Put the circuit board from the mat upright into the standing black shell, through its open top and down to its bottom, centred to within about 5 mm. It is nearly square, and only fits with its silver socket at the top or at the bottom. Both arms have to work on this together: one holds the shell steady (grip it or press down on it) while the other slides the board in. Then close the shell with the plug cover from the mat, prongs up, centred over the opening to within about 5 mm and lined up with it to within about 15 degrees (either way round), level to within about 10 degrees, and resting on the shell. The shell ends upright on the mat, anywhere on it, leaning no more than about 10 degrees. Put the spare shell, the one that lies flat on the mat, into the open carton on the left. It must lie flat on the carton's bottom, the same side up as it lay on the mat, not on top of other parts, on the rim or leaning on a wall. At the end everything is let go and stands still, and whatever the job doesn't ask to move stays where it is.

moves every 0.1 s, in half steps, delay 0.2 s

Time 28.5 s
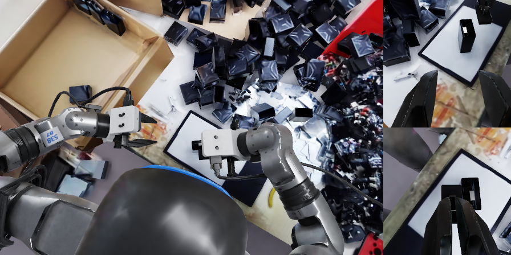C578 R508668270437577492491503600006e555633232 L480664281582557502503499400041e418609254

R499496504
hold
hold
hold
hold
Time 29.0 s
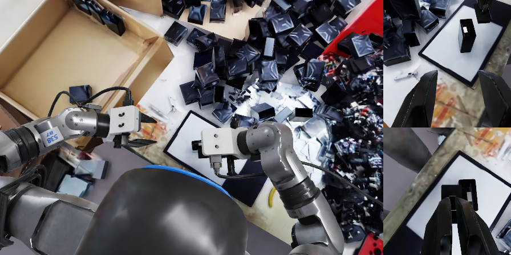C578 R508667271437577493491502600006e554633233 L480664281582557502503499400041e418609254

hold
R493504509503496501495
R487506517503492501495
R485510522500492500495
R486514520
R490514512e499490522
R494514506e505488515
R496512499
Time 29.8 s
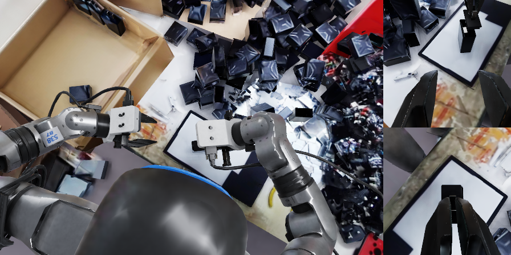C578 R505668276436576491487501599006e552632237 L480664281582557502503499400041e418609254

R497512499
R500510500
R500508500
R498506501
R500506500
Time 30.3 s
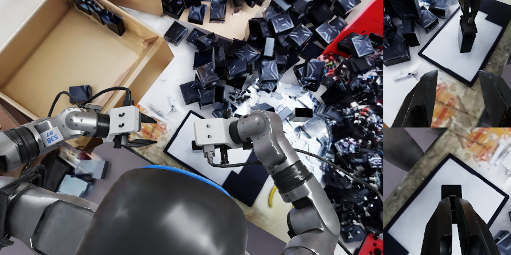C578 R504670276437577491487502599006e552631239 L480664281582557502503499400041e418609254

R499508498
R499508498
R499506498e507494502
R499504498e508492504
R499502498500500500526
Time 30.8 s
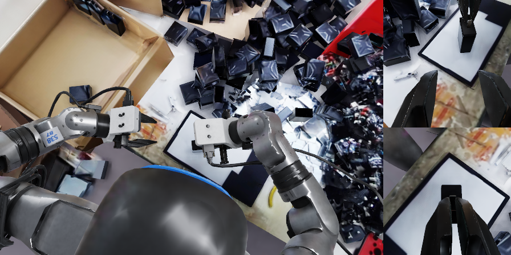C578 R504671276436577491487501599006e552631239 L480664281582557502503499400041e418609254

R501504497500502500526
R502502499500502500518
hold
hold
hold
